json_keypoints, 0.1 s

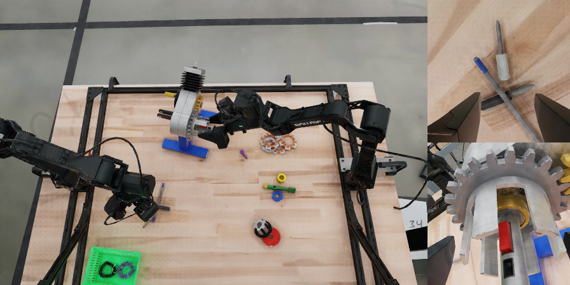R 142 35 155, 2 92 -38, 84 -22 -50, 79. L -86 231 71, -22 -23 -95, 64 70 -32, 38. Camera -276 -16 1053, 38 2 -92, 0 -100 -3
{"right": {"points": [139.2, -75.6, 200.8, 100.0, 46.5, 179.5, 183.5, 24.1, 130.3]}, "left": {"points": [-59.4, 258.1, 184.7, -67.6, 251.1, 61.7, -104.8, 210.1, 80.4]}}

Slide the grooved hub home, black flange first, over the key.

{"right": {"points": [138.6, -76.7, 200.5, 99.3, 45.2, 179.0, 182.9, 22.7, 129.5]}, "left": {"points": [-59.2, 258.0, 184.9, -67.3, 251.0, 61.8, -104.7, 209.9, 80.6]}}
